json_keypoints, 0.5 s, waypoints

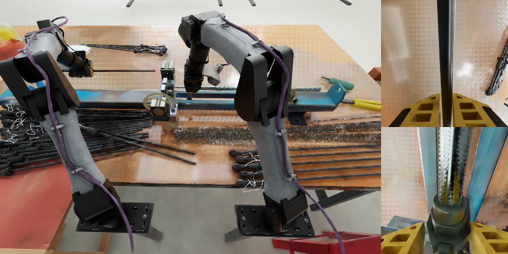R 435 19 133, 17 19 -97, -98 -4 -18, 38. L 549 463 117, 59 -1 -81, 81 2 59, 7. Camera -82 1 551, 60 2 -80, 2 -100 -1
{"right": {"points": [415.3, -3.7, 249.2, 463.9, 20.1, 138.2, 406.8, 17.6, 127.9]}, "left": {"points": [479.0, 464.8, 214.7, 560.3, 463.3, 125.4, 538.2, 462.9, 109.5]}}

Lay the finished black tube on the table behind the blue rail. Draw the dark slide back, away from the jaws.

{"right": {"points": [416.3, -3.7, 247.2, 446.2, 19.3, 132.9, 426.5, 18.4, 129.3]}, "left": {"points": [557.6, 471.8, 115.2, 654.9, 464.3, 44.7, 641.9, 465.2, 29.5]}}
